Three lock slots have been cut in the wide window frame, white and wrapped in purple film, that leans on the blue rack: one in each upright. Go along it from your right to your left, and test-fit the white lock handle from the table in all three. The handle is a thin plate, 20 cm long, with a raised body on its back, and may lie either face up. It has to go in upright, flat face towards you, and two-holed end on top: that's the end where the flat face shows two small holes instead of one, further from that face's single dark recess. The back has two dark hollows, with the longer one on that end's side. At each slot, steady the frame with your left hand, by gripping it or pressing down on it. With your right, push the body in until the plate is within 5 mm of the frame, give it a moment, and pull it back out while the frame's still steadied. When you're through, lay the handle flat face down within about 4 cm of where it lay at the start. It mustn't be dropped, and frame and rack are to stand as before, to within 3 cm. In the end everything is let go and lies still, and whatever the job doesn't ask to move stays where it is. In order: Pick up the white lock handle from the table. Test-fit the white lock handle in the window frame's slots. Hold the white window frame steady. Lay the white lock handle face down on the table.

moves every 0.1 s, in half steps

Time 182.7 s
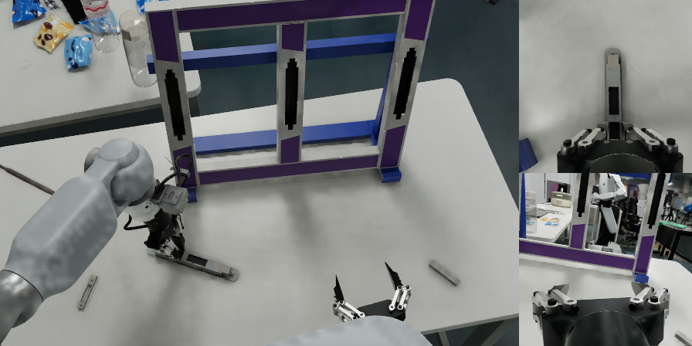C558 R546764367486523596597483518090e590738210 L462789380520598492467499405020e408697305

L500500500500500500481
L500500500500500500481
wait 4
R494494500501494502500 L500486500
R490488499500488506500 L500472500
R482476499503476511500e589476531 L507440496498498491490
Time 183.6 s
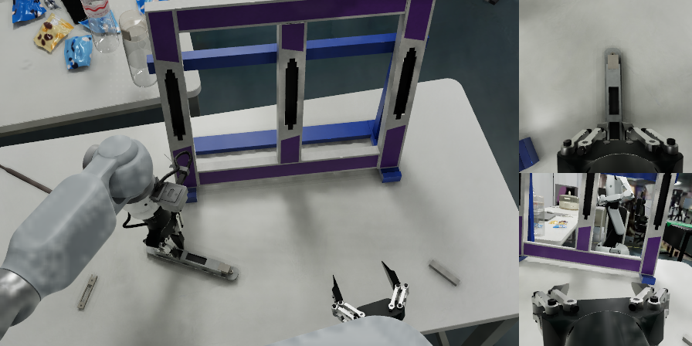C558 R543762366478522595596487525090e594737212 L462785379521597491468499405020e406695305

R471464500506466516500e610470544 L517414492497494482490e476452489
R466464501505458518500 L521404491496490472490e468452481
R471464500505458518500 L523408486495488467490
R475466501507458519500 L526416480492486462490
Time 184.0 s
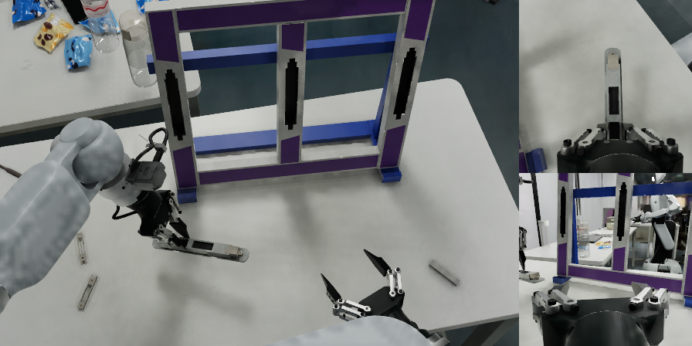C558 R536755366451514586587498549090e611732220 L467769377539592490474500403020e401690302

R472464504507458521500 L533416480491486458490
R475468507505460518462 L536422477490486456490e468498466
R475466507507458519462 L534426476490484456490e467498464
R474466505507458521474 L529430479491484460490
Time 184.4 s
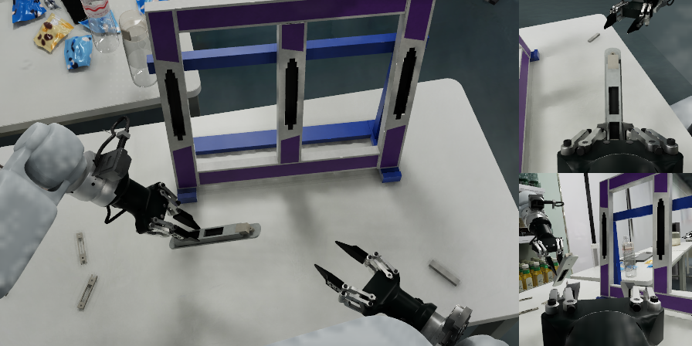C558 R527745365422498563562510578057e622734236 L476749372570570490487500401020e394691293

R475466507507460521492 L532428476490484456490
R469466506507458521500 L536428475490486456490
R465466507505458520500 L534430476490486456490
R460464508505460520500 L538426475490486456490
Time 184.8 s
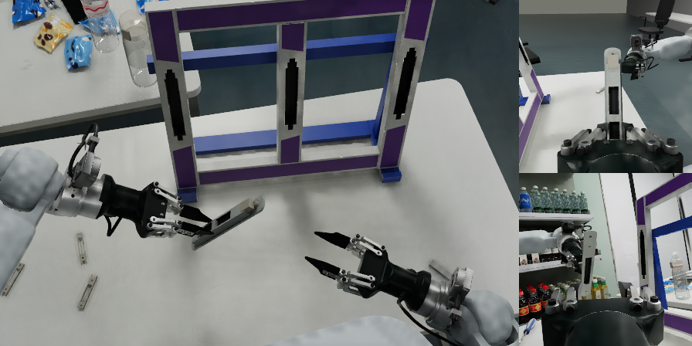C558 R521738364409484538536514592053e625738254 L483735368588546494496496400020e389696285

R457462506505460520500 L534428474490486456490e478526452
R446460506505460520500 L532436476492488462490e483522458
R438456507505462520500 L527448477492490469490
R432460506503474513500 L520462481494494477490
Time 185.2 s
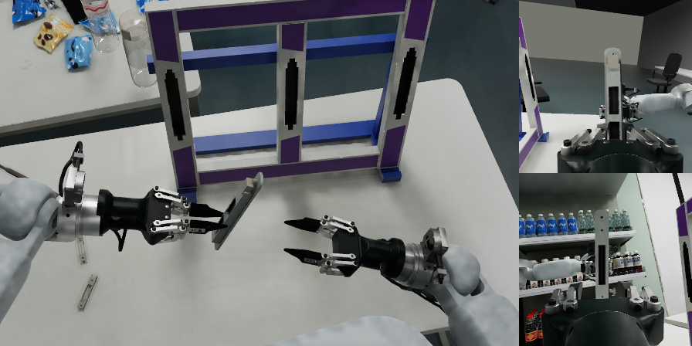C558 R510729364405469509505513599053e618746276 L489721365598519502504489401020e385701277

R432466506502484509500 L512478487497498487490
R450476500501492504500 L505488495500498494490
R466488501 L503494497
R484494499
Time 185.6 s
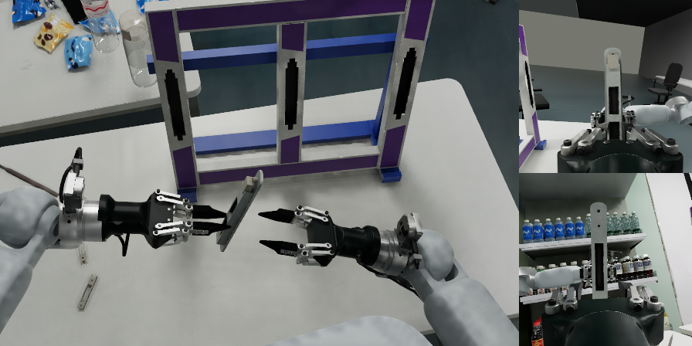C558 R499724365406466503498513599053e612749284 L491718363599514503505488401020e385703275

R492496498
hold
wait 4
R492486500
R483476501
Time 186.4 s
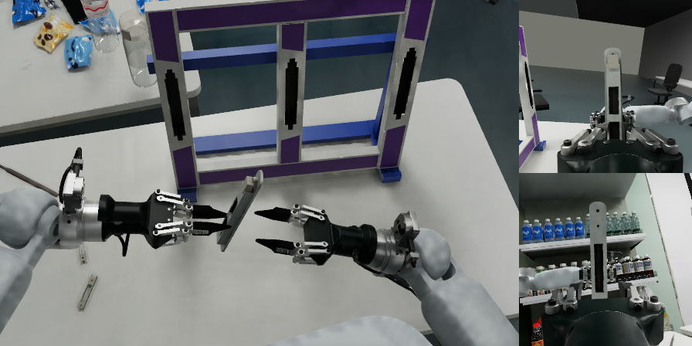C558 R497722365406466503498513599053e611749285 L491718363599514503505488401020e385703275

R477464502503500503500
R475460501
R477466500
R482472499
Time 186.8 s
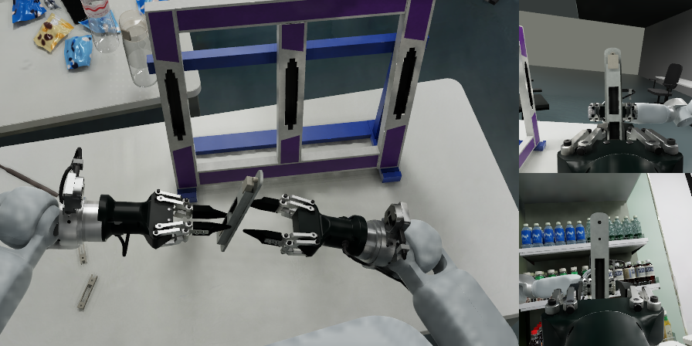C558 R493715365406465503498512599053e609750287 L491718363599514503505488401020e385703275

R489484501
R494490500
R498496499500500500460
R499498498500500500460
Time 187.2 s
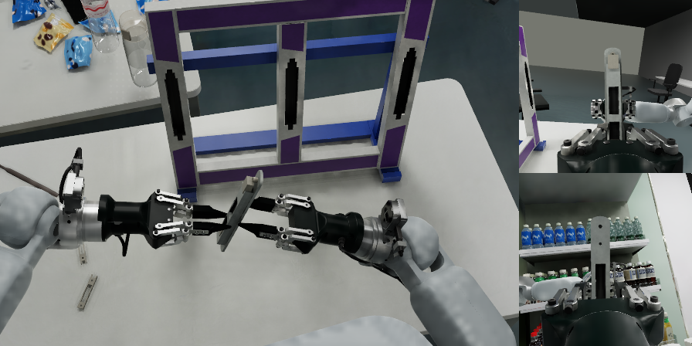C558 R492713365407465503498512599034e609750288 L491718363599514503505488401020e385703275

R500500500500500500460
R500500500500500500475
R500500500500500500474
R500502500500500500474
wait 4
L499500502500500500523
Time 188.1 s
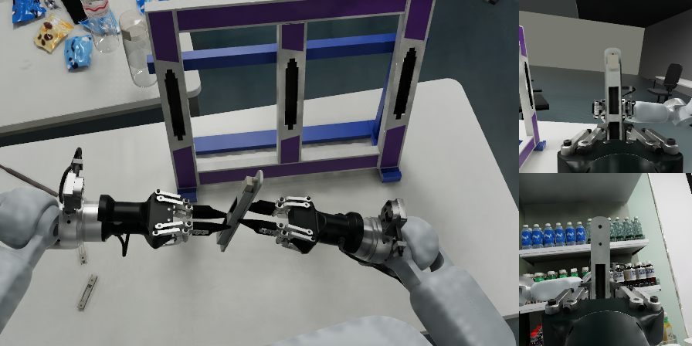C558 R491713365407464503498512599027e609750288 L491718363599514503505488401020e385703275

L499500502500500500523
L500502500500500500519
L500502500500500500505
hold
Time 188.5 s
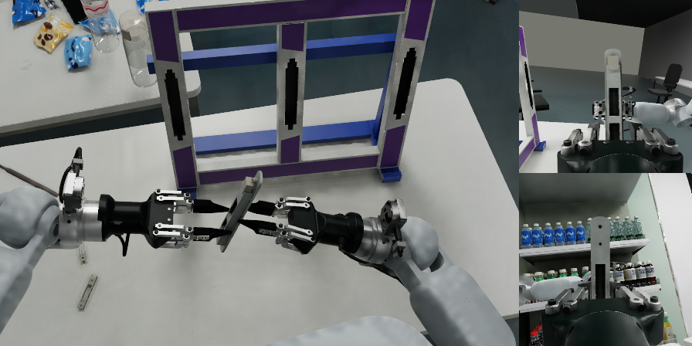C558 R491713365406465503498512599027e609750288 L491718363599514503505488401042e385703274

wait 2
R520504504 L482498499
R540512507500502500490 L463496500
R570520532496520493490 L439480518490490493500
R591522553493534488490 L429464536480480484500
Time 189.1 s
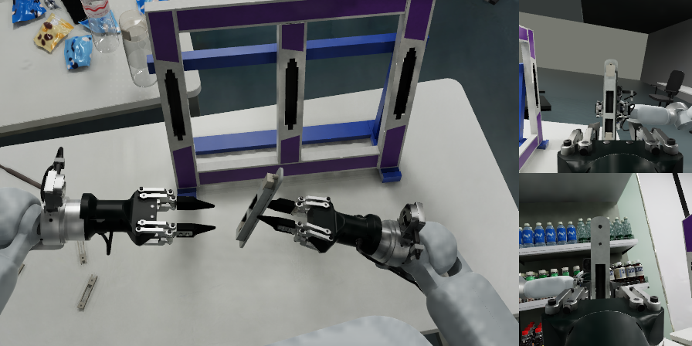C558 R499716368406466508504513599027e613749284 L484716364599511505506484402042e384702273

R592516557494540484490 L443462546472474480500
R585512559492544483490 L463464550467470476500
R580508556493546481490 L479464546467470476536
R576508555493546481490 L486468542467470476536
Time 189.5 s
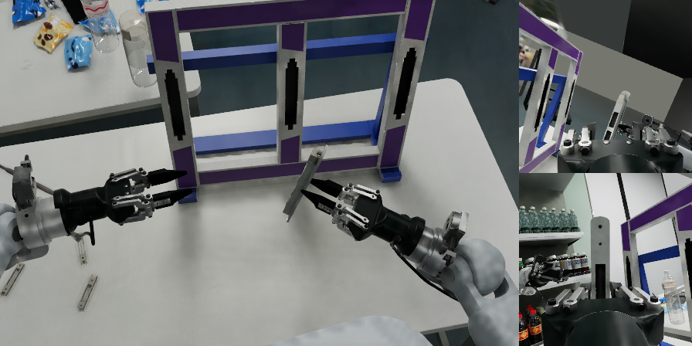C558 R520720384413480545542517589027e622743269 L474706377596496529525456413062e381704266

R574504554493546481490 L495466540468470474525
R573504556493546481490 L497468539466472474507
R572502556492544483490 L498466535466472474500
R572502556492544483490 L498466535467472476500
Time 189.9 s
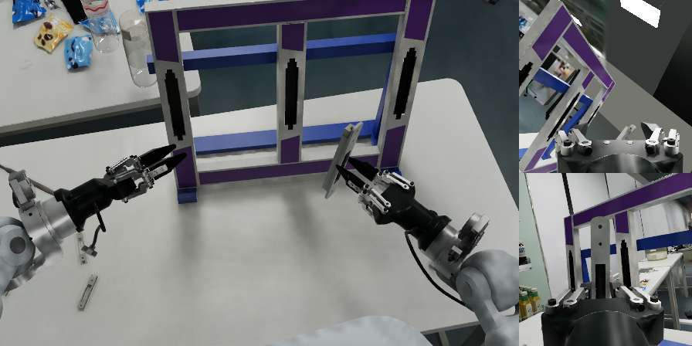C558 R536723398432495573572515568027e623741262 L472699388584489553532430436077e380706261

R571502558492546483490 L499466533467472476500
R569500557494546484490 L500464535468472474500
R569498563494544484490 L500464535470472475500
R568498567494542484490 L502464536470472475500
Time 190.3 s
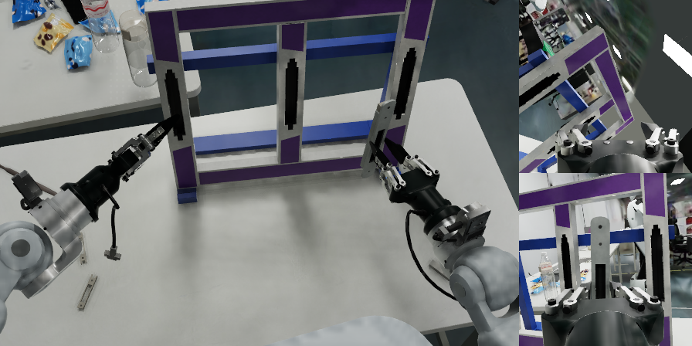C558 R553725411461508592592508538027e620744264 L469693399567491574528411463077e380706260

R568500575494540484490 L506462539468472474500e512516524
R568502582494540484490 L506458543470474475500e518520538
R558506587497532489490e501492585 L505456547470474475500
R544506587498522493490e513478587 L502458552470472475500
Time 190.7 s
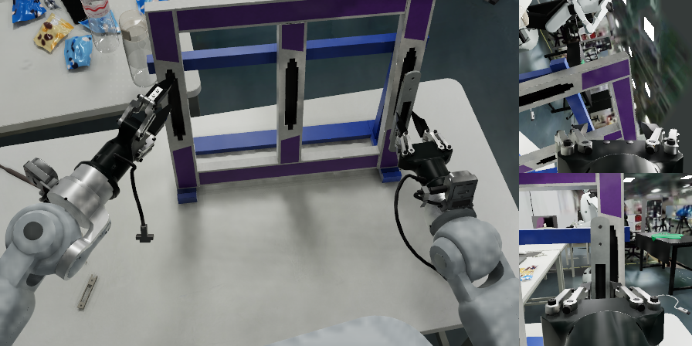C558 R567727428487514598599500513027e617746278 L467688410547501588515401493077e385709269

R528508568498512493490 L505452562472472475500
R512504547 L510456569471474477500e565524601
R504500522e521474522 L509464577480480484500e577534601
R504496507e532468513 L511474580488484484500
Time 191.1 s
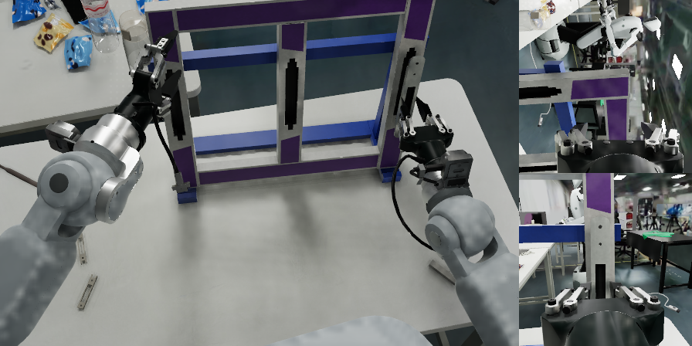C558 R569728436491515598600499509027e619743286 L469682423534511593502401511077e395712286

R502496501 L505496562492490492500
L508496540e540518534
L500502521e527522516
Re513486504 L500502506
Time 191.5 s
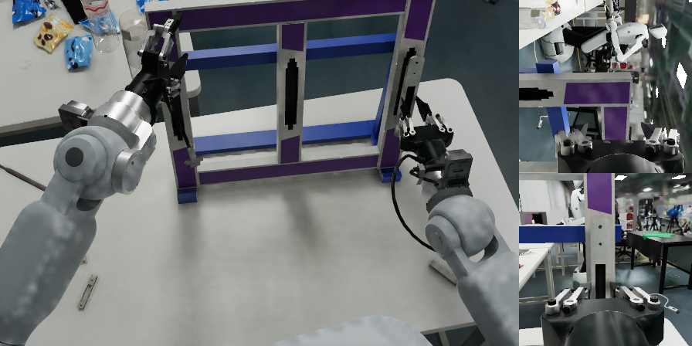C558 R569728436491515598600499510027e621741287 L470681432531514594498401515077e403714295

Re513486504 L496498501
hold
hold
hold
R499500504 L503502511
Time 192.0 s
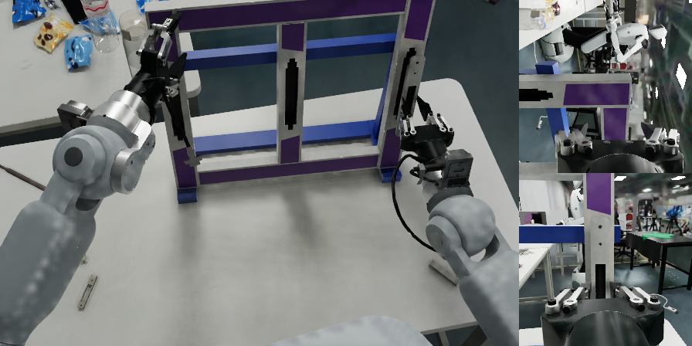C558 R569728436491515598600498509027e622740287 L470681433530514594498401515077e404714295

R498500508 L507504525
R501498513 L513504535
R501496513e517478515 L516504540e540512528
R499496512e518476516 L513504535e539516525
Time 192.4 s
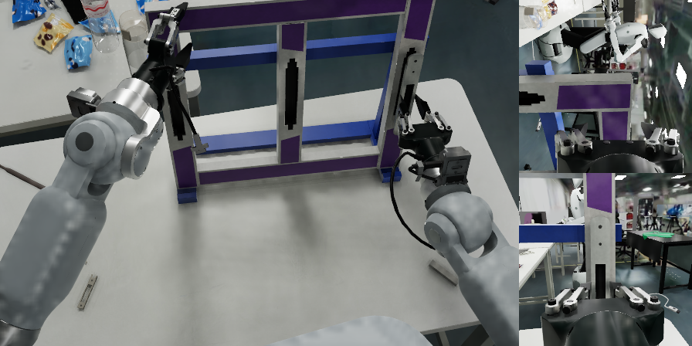C558 R569729437491515598600499509027e623738289 L472682438530513594499401514077e408715299

R501496513502500499490 L509506527
R500498506 L501504517
R503498503 L503500511
R501496502e511486505 L505496505502500501460
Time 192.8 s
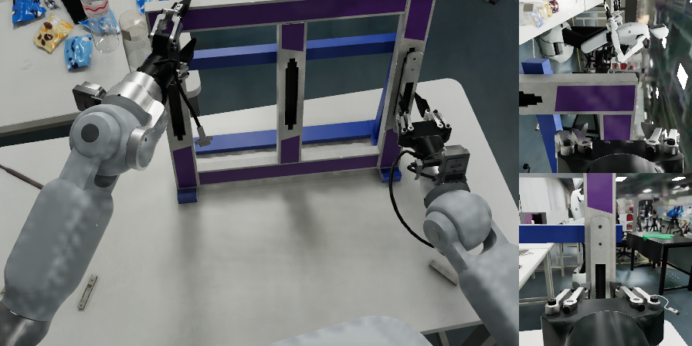C558 R569729439491515599600498510027e624737290 L473683442530514594498401515077e412716301

R501496502e511486505 L503498503500500500460
R501496502 L502498501500502500465
R501496502 L502504499500502500483
L502504499500500500483
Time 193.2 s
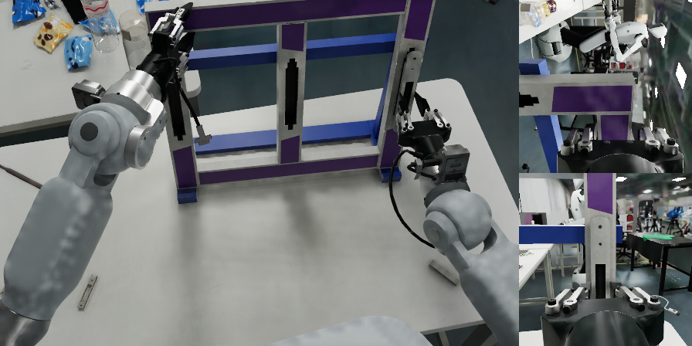C558 R569728439491514599600498510027e625736290 L473682442530513594498401514048e412715301

L502504501500500500482
L502504501
L502504501
L502504501
L502504501
L502504501
L502504501
L502504499
L502504499
R500500506 L502504499
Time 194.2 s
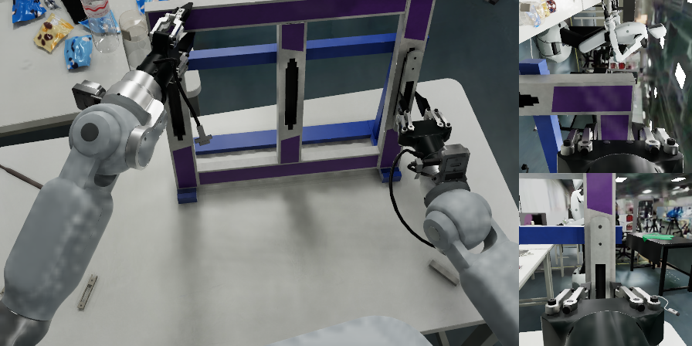C558 R569728439491514599600498509027e625735291 L473682443530513594498401514048e412715301

R499502512 L502504499
R499502510 L502504499
R497504510 L502504501
R496504513e503492513 L502504501
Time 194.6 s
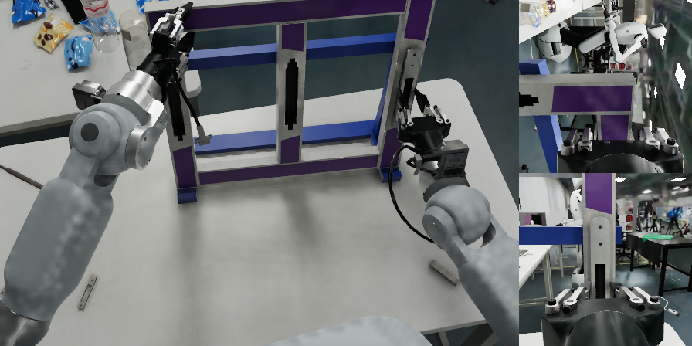C558 R569728441491514599600498509027e624735292 L473682443530513594498401514048e412715301

R497502512e504488514 L502504499
R501500504 L502504499
L502504499
L502504499
L502504499
L502504501
L502504501
L502504499
L502504499
R499502502 L502504499
L502504499
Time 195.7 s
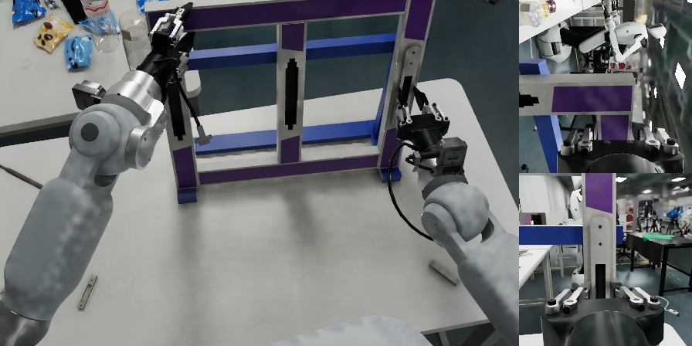C558 R569729443491514599600498509027e625734294 L473682443530513594498401514048e412715301

L502504499
L502504501
L502504501
L502504499
R500498492 L502504499
R501498482 L502504499
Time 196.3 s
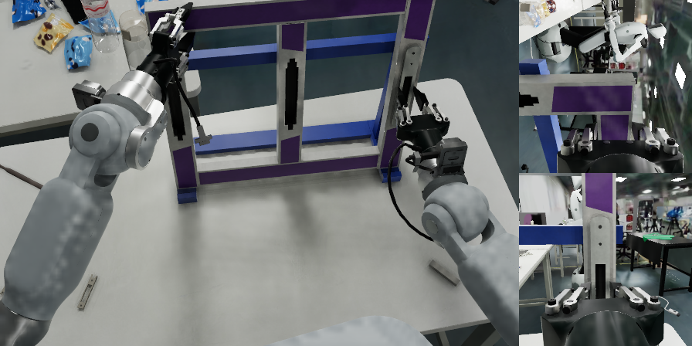C558 R569729442491514599600498509027e625734293 L473682443530513594498401514048e412715301

R497494458 L502504499
R494490440 L502504499
R452490443e506500485 L502504501
R414492451e482518514 L502504501
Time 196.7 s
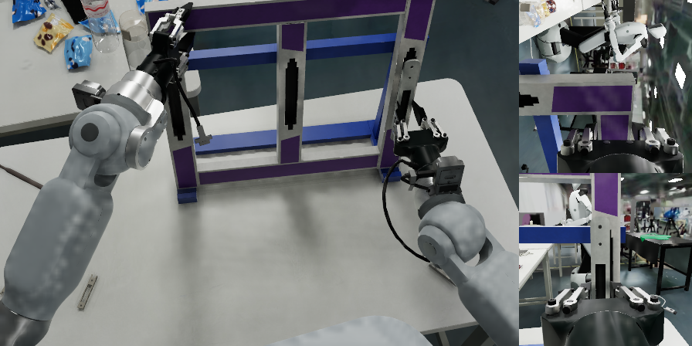C558 R564728432492514599600498508027e626734289 L473682443530513594498401514048e412715301

R378496461 L502504499
R369496471 L502504499
R365494476 L502504499
R365496478 L502504499
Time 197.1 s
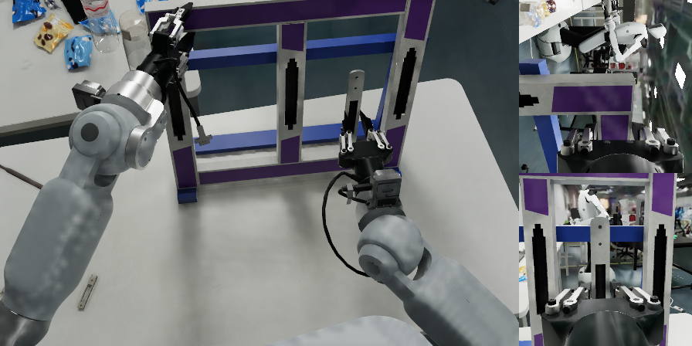C558 R539727426492514599600498508027e613744298 L473682443530513594498401514048e412715301

R370498490e417528566 L502504499
R379502503e420516569 L502504499
R414504524 L502504501
R442508536 L502504501
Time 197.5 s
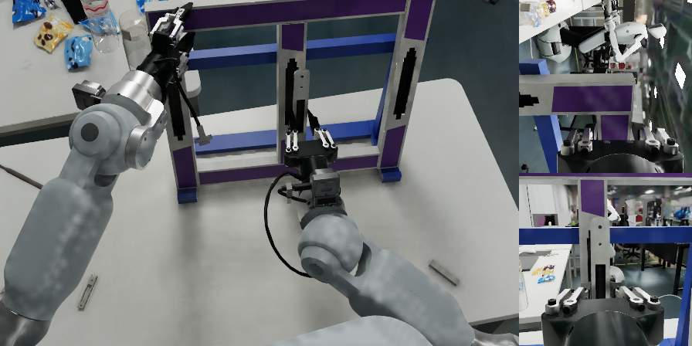C558 R518728428491514599600498510027e598748309 L473682443530513594498401514048e412715301

R476508533 L502504499
R490506522e501480532 L502504499
R499504512e510480522 L502504499
R503500505 L502504499
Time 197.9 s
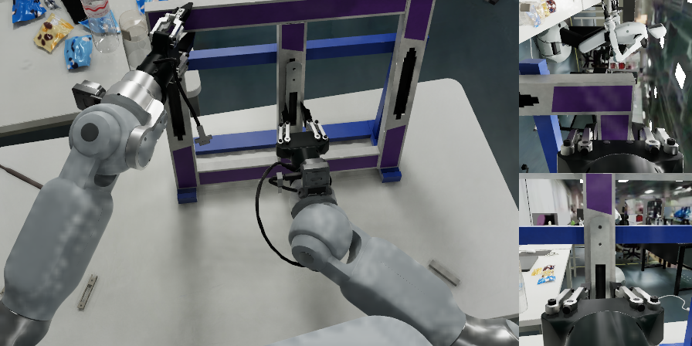C558 R515728432491514599600498510027e596746313 L473682443530513594498401514048e412715301

L502504499
L502504499
L502504499
L502504499
L502504501
L502504501
R500500506 L502504499
R501498513 L502504499
R499498512 L502504499
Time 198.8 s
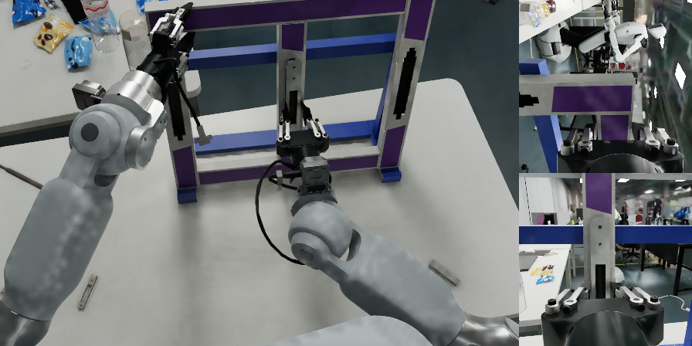C558 R515728434491514599600498509027e596745314 L473682443530513594498401514048e412715301

R497500512e510482517 L502504499
R496502513e509480519 L502504499
R500500515 L502504499
R498502506 L502504499
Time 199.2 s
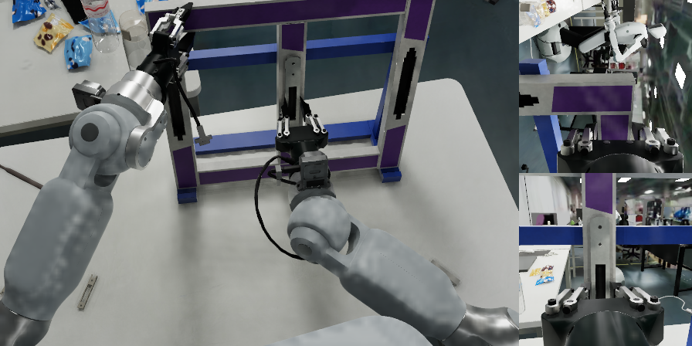C558 R515729436491514599600498509027e597743317 L473682443530513594498401514048e412715301

L502504499
L502504499
L502504499
L502504499
L502504501
L502504499
L502504499
R499500502 L502504499
L502504499
L502504499
L502504501
L502504501
L502504499
R500498492 L502504499
R501498482 L502504499
R497496458e521494493 L502504499
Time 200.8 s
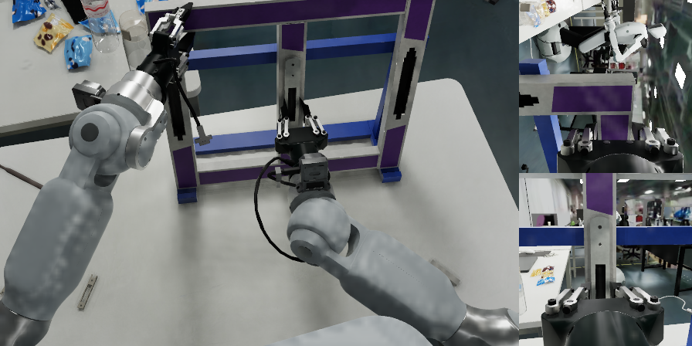C558 R515728434491514599600498509027e597743317 L473682443530513594498401514048e412715301

R495494438e522494490 L502504499
R450492440 L502504499
R415496449 L502504499
R384498461 L502504499
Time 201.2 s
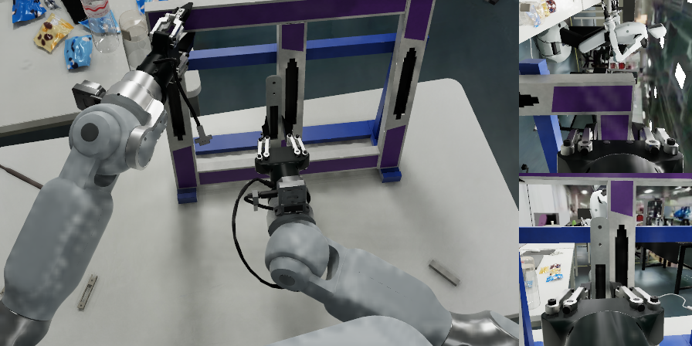C558 R504727423491514599600498509027e590746317 L473682443530513594498401514048e412715301

R379498474 L502504499
R372502481 L502504499
R372502482 L502504499
R381504493 L502504499
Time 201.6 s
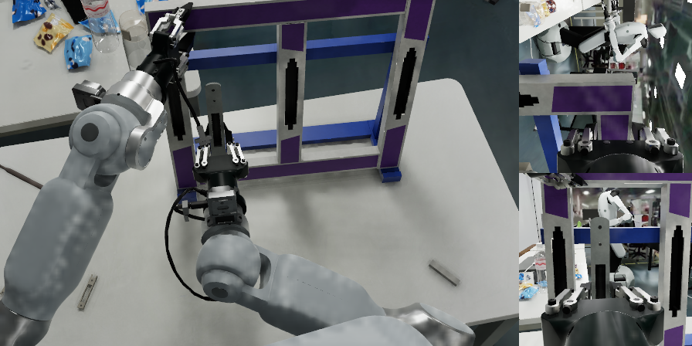C558 R477727419491514599600499510027e568748322 L473682443530513594498401514048e412715301

R387506503 L502504499
R422508526 L502504499
R448508537e461468535 L502504499
R481508536e488468534 L502504499
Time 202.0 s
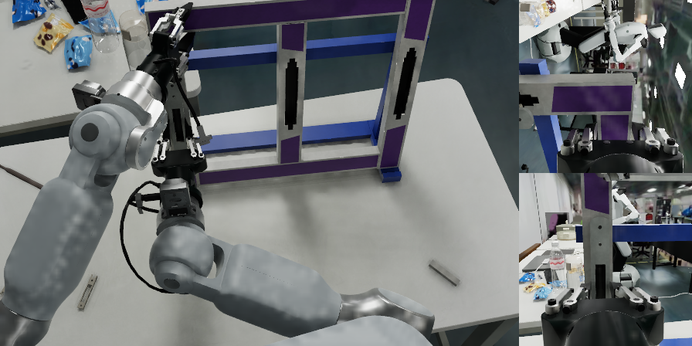C558 R463728422490515598600499510027e554745326 L473682443530513594498401514048e412715301

R493500525 L502504499
R501502513 L502504499
R503502505 L502504499
L502504499
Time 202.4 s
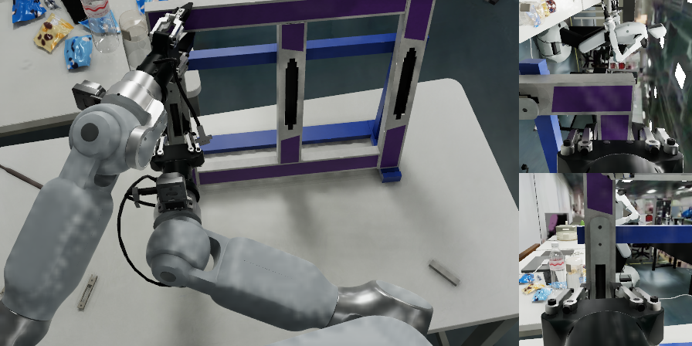C558 R462728425491514599600498509027e553742329 L473682443530513594498401514048e412715301

L502504499
L502504499
L502504499
L502504499
L502504499
R500500506 L502504499
R499500512 L502504499
R501498513 L502504499
R501498513e505482518 L502504499
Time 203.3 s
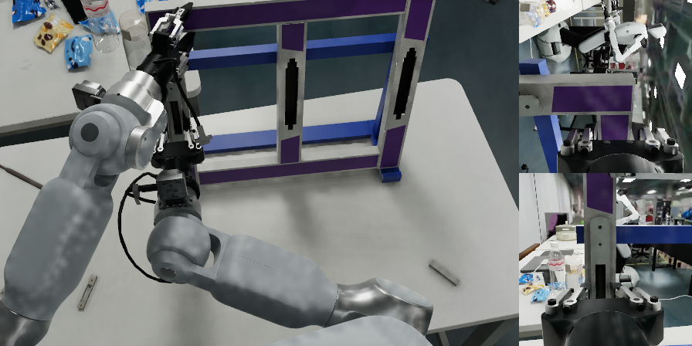C558 R461729427491514599600498510027e553742330 L473682443530513594498401514048e412715301

R498500514e507480521 L502504499
R499498512 L502504499
R498502506 L502504499
L502504499
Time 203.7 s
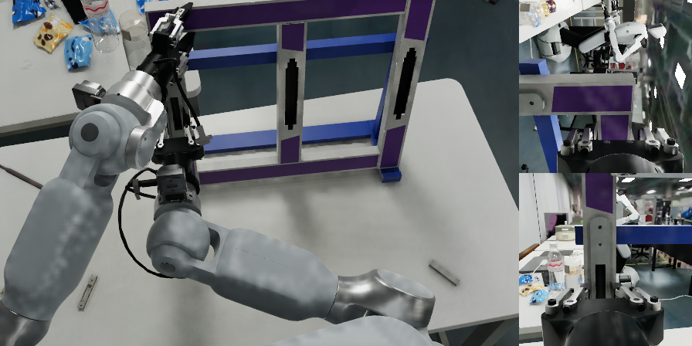C558 R461729429491514599600498509027e554739332 L473682443530513594498401514048e412715301

L502504499
L502504499
L502504499
L502504499
L502504499
L502504499
L502504499
L502504499
L502504499
L502504499
L502504499
L502504499
L502504499
L502504499
L502504499
R501498490 L502504499
R504496478 L502504499
R507496452502492501490 L502504499
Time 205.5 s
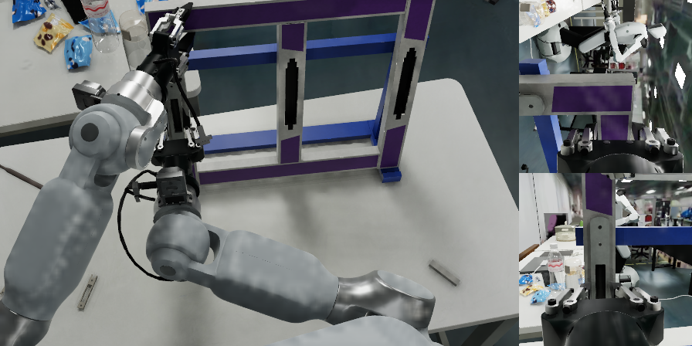C558 R461728428491514599600498509027e554739332 L473682443530513594498401514048e412715301

R510496436503486503490 L502504499
R522502429505470512490 L502504499
R529508425505454520490 L502504499
R552520425496458522490 L502504499498500499527
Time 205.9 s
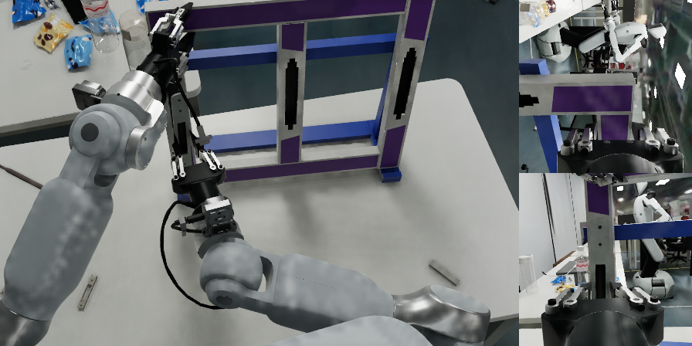C558 R466730413466510593594508534027e579742326 L473683443530513594498401514051e412716301

R550520420487462525490 L502504499498500499527
R548516424484462529490 L502500501500500500522
R553520430484464529490 L500492500502500501506
R556522435484466529490e624466423 L493490481
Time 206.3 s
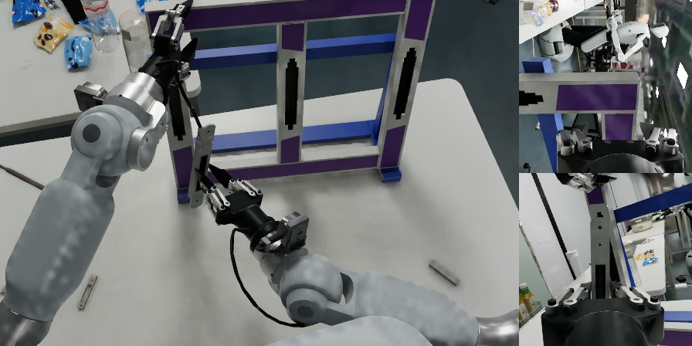C558 R475734398438509578576532556027e608737314 L473684442531514594498401515075e411717300

R554524434484466529490e609458423 L486488461
R557526439484466529490 L480506424506506502500e468546443
R554528441484466529490 L482524395513514506500e457566409
R558532444484466527490 L487556390519520507500
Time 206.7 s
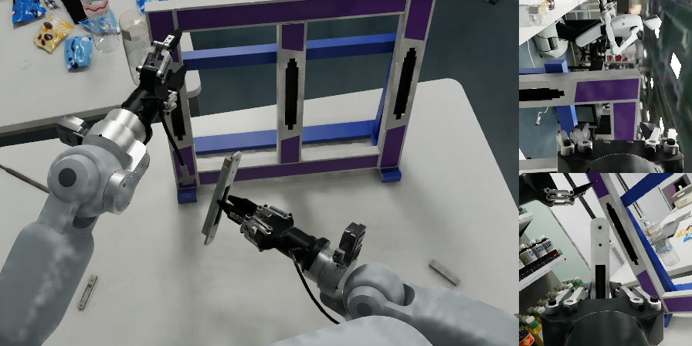C558 R483736385420502560552552568027e626728302 L470685429535510593501401511075e405723290

R558536444484466527490 L498568396524526509500
R558536448486466527490 L503588403523528513500
R559538446486466529490e513498470 L501588409523528513500
R554538455487468525490e502512478 L500590413524528511500e479528396
